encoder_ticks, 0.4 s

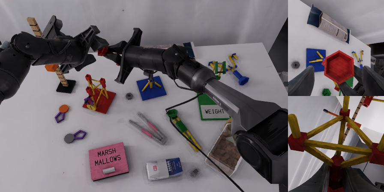R joints 36 122 -103 81 28 67, 484 105 249, 51 81 -29, -83 38 -40, 16. L joints -11 99 -89 -42 42 -15, 471 135 276, 62 -51 -59, 12 -69 72, 56. Camera 3 5 707, 58 1 -82, -4 -100 -4
2456,3434,879,2970,2362,2815,16,1926,3174,1040,1575,2530,1880,56

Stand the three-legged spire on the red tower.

2457,3434,879,2970,2363,2815,13,1915,3192,1033,1573,2498,1892,56
